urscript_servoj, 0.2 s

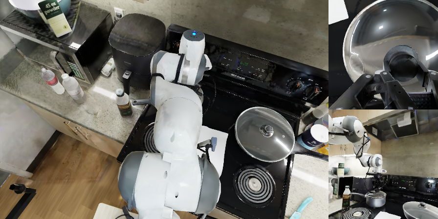R joints 4 28 0 -88 0 117 20, 690 54 195, 0 0 -100, 26 97 0, 42. Camera 148 8 1036, 45 12 -89, 26 -97 0
servoj([0.0763, 0.4890, -0.0006, -1.5372, 0.0057, 2.0357, 0.3549])
rq_move(132)

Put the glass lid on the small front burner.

servoj([0.0740, 0.4310, -0.0059, -1.4753, 0.0083, 1.9142, 0.3479])
rq_move(249)
